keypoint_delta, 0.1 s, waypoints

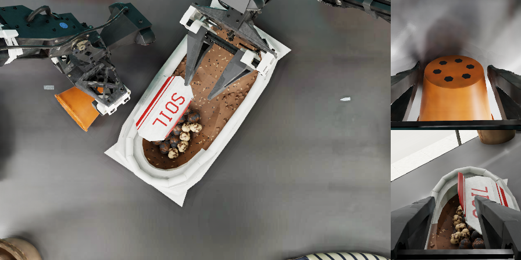R 8 715 82, -53 13 -84, -81 22 55, 36. L -182 838 82, -3 95 -30, 68 -20 -70, 64. Camera 868, 0 100 1, 100 0 0

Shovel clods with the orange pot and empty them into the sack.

R501499500494502502502499498 L499505500498498498498498498
